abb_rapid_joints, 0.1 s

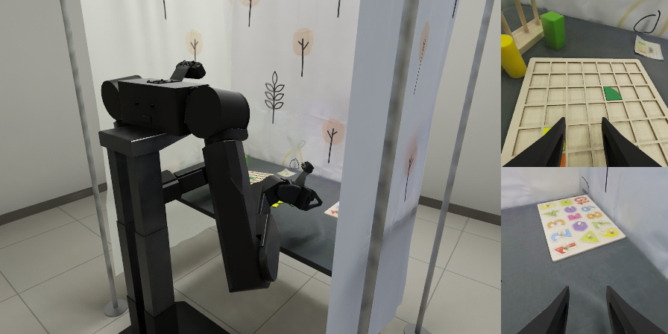R joints 13 25 21 -125 -1 -53 48, 332 -300 114, 82 -34 -45, -39 -92 0, 37. L joints 6 -4 -17 96 7 30 -37, 483 187 41, 86 14 -49, 22 -97 10, 37. Camera -559 -776 589, 72 60 -34, 64 -77 0
T_ROB_R: MoveAbsJ [12.6,25.3,21.1,-125.4,-1.3,-52.6,48.1], vmax, fine, tool0;
T_ROB_R: g_MoveTo 37.4;
T_ROB_L: MoveAbsJ [5.8,-4.2,-16.7,95.5,7.0,30.5,-37.3], vmax, fine, tool0;
T_ROB_L: g_MoveTo 37.1;

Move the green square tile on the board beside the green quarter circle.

T_ROB_R: g_MoveTo 38.3;
T_ROB_L: MoveAbsJ [6.5,-4.0,-20.3,96.3,5.8,28.4,-39.6], vmax, fine, tool0;
T_ROB_L: g_MoveTo 37.8;
